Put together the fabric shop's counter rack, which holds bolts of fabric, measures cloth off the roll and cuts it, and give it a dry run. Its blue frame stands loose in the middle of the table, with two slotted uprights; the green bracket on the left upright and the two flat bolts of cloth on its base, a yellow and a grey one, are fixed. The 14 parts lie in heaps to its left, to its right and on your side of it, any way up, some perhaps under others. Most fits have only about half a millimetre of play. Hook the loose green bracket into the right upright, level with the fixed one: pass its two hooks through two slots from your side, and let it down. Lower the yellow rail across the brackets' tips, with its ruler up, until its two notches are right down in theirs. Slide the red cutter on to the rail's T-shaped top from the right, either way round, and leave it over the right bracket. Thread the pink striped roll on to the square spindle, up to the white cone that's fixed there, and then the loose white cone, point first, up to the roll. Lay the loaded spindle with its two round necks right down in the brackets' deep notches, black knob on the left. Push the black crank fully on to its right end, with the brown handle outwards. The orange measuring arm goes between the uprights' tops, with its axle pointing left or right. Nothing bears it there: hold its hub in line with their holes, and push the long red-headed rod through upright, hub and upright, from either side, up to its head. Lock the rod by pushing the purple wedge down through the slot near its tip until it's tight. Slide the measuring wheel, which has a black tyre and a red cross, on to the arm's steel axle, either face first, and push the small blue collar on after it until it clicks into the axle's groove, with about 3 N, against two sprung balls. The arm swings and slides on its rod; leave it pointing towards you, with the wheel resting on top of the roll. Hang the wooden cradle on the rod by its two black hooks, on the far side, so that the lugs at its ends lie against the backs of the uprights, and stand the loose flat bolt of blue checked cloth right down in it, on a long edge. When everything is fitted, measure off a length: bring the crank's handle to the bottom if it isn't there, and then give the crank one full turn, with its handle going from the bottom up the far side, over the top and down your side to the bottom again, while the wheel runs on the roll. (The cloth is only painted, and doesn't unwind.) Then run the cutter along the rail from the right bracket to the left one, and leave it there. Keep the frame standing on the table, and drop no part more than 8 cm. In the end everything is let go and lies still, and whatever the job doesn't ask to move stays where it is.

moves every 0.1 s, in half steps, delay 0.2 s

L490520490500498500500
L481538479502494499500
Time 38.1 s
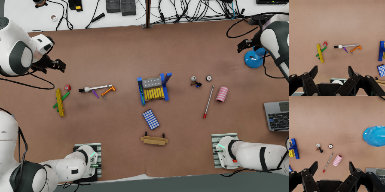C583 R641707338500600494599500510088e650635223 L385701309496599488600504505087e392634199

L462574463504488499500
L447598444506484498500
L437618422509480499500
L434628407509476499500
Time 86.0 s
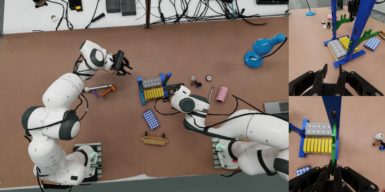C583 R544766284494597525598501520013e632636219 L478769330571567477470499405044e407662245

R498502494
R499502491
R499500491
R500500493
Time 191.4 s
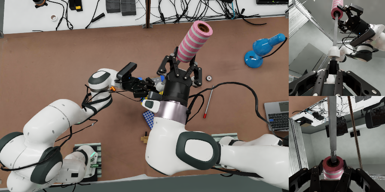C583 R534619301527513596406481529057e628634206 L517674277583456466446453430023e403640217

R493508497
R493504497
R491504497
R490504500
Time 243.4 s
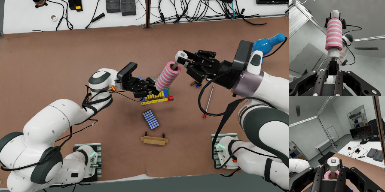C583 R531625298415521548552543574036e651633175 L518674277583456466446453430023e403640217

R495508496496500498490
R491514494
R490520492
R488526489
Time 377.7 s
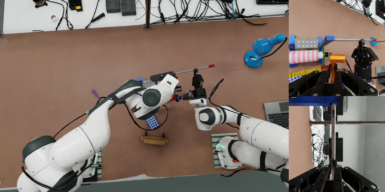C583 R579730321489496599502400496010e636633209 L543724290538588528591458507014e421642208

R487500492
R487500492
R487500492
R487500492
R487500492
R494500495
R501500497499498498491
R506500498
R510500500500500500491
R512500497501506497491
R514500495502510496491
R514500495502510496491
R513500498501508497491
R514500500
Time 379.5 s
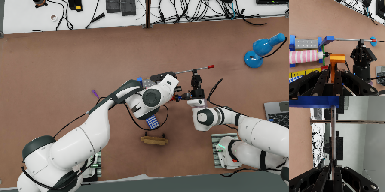C583 R578731320492497600500400497010e636633211 L543724290538588528591458507014e421642208

R518496502
R516496501
R513496501
R509496499
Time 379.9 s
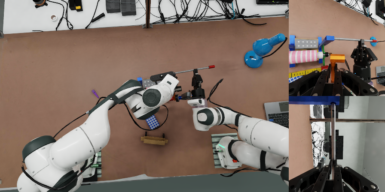C583 R579731321494497600500400497010e636633211 L543724290538588528591458507014e421642208

R503494498
R501492497
R498492497
R498494497
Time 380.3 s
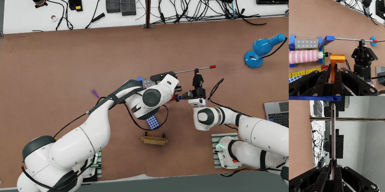C583 R581731321495497600500400497010e636633211 L543724290538588528591458507014e421642208

R498496497
R498500497
R496502498
R496504498
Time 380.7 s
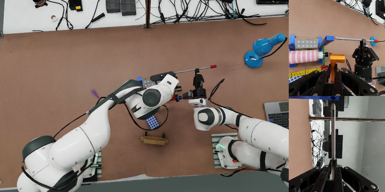C583 R581730321495496600499400496010e636633210 L543724290538588528591458507014e421642208

R494504499
R494504499
R496502498
hold
hold
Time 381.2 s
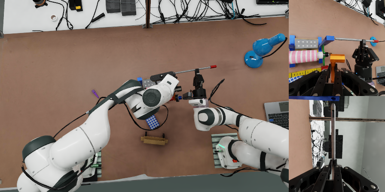C583 R581730321494496600499400496010e636633209 L543724290538588528591458507014e421642208

hold
hold
R498498501506498501491
R498498501511496502491
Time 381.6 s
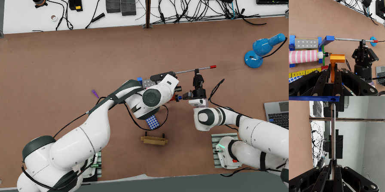C583 R581730321494496600500400496010e636633210 L543724290538588528591458507014e421642208

R496498501512496504491
R490506500509496503491
R485516503
R482518505
R485522506
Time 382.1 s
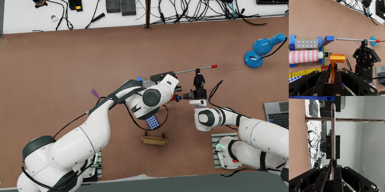C583 R581728320494491599501400491010e636633210 L543724290538588528591458507014e421642208

R486522505
R488518503
R488514501
R488510501
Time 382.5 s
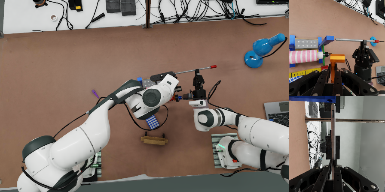C583 R581729320493490599501400490010e636633213 L543724290538588528591458507014e421642208

R488506501
R491504504
R490502507
R491502511
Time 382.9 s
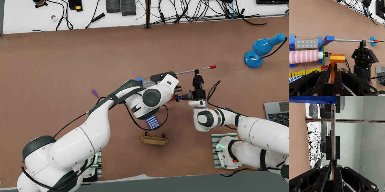C583 R580729320493490599501400491010e636633213 L543724290538588528591458507014e421642208

R490504514
R490506514
R490510514
R491514511
R491516508
R492514506
R491514501
R491510501
R491508501
R491506504
R491504508
R491504511
R490506514
R490508514
R490512514
R491514511
R491516508
R488514508
R487510506
R486510507
R485510506
R485510506
R485510506
R485510506
R485510506
R483510507
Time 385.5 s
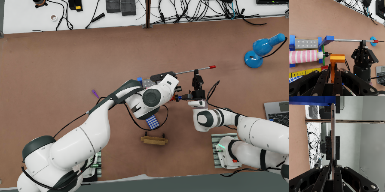C583 R579729319493490599502401490010e636634214 L543724290538588528591458507014e421642208

R483510507
R485510506
R485508503
R486506500
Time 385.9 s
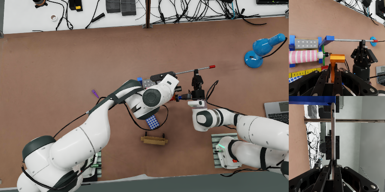C583 R579729320494489599503401490010e636634216 L543724290538588528591458507014e421642208

R486504497
R487502495
R487500495
R488500493499496496491
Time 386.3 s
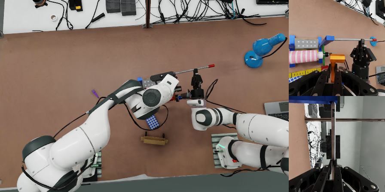C583 R579730321495490599503401490010e637635219 L543724290538588528591458507014e421642208

R488500493
R487500492
R487500492
R487500492
R487500492
R494500495
R498500497499498498491
R503500498
R510500500500500500491
R511500498499504498491
R514502495498508497491
R514502495498508497491
R514502495498506497491
R519500496499508498491
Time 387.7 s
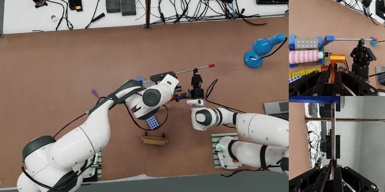C583 R579730321495490599502400490010e637635219 L543724290538588528591458507014e421642208

R525500497500508500491
R528498498500508500491
R530500499500508500491
R528498498500508500491
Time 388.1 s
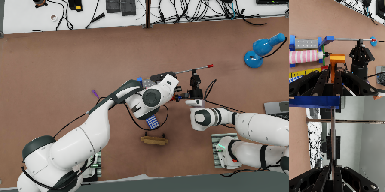C583 R577731321494491599501400491010e637635220 L543724290538588528591458507014e421642208

R525498497
R518494498
R511492498
R508492497
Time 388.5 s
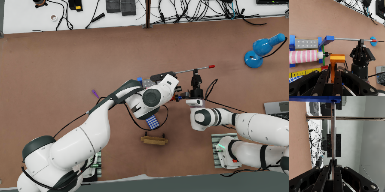C583 R579731321498492600501400492010e637635220 L543724290538588528591458507014e421642208

R506492498
R505492497
R503492498
R502494499
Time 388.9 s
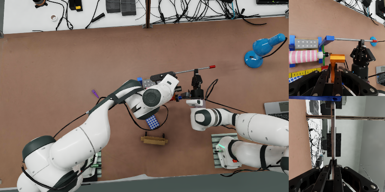C583 R580731321499492600500400492010e637635219 L543724290538588528591458507014e421642208

hold
hold
R498504501
R497504499
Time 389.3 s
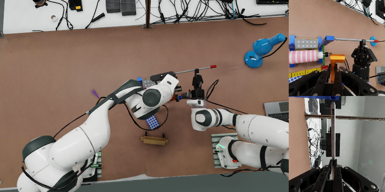C583 R581730321498490600499400490010e636635218 L543724290538588528591458507014e421642208

R497506499
R498504501
hold
hold
hold
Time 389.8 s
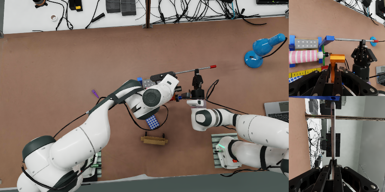C583 R581730321498491600500400491010e636634218 L543724290538588528591458507014e421642208

hold
hold
R497500502
R494500502498498501491
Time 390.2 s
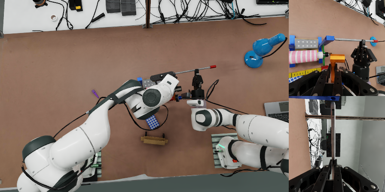C583 R581730321498491600500400491010e636634218 L543724290538588528591458507014e421642208

R491500501
R489498502
R487494502
R485494503
R484494501
R484496501
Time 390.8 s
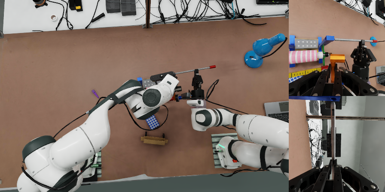C583 R580731320498492600501400492010e636634218 L543724290538588528591458507014e421642208

R484496501
R484498501
R484498501
R483500500
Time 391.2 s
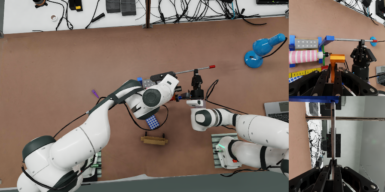C583 R579730320497492600501400492010e636634217 L543724290538588528591458507014e421642208

R486500500
R486500500
R486500500
R486500500
R486500500
R486500500
R486500500
R486502500
R486502500
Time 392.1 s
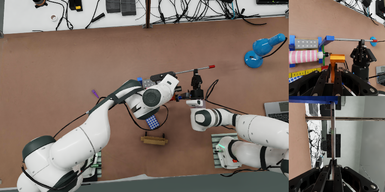C583 R579730320497492600502400492010e636634218 L543724290538588528591458507014e421642208

R490504500
R496502501
hold
L503498498
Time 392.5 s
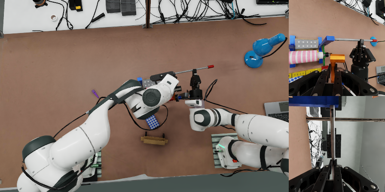C583 R577730320497492600501400492010e636635218 L542725290538588528591458507014e421642208

L503498498
L503498498
L503498498
L503498498
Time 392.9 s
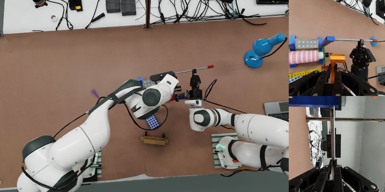C583 R577730320497492600501400492010e636635219 L542725290538588528591459507014e420642208

R490500500 L487502502503498505490
R479500497 L470508509505496511490
R459500494 L440516515509492523490
R444502490499500503491 L414522523511488531490
R436504488 L382528530517484542490
R433504488 L358530534521482549490
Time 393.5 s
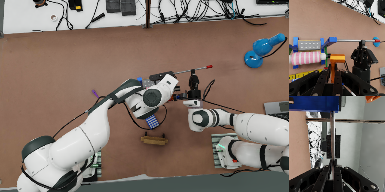C583 R574730320497491600500400491010e636636221 L539726291533590529593463507014e420641208

R429502488501502504491 L355528532521480549490
R433502490 L359524528521482544490
R447500493 L382518523518484536490
R455500494 L400514520515486533490
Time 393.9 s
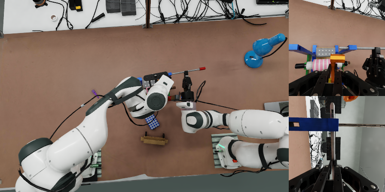C583 R563730317496491600501400491010e634639229 L523731296511592539598483512014e419640207

R466498497 L430516521511490524490
R477498499 L456520525509494516490
R491498501 L475520527507496510490
L486524529506496508490
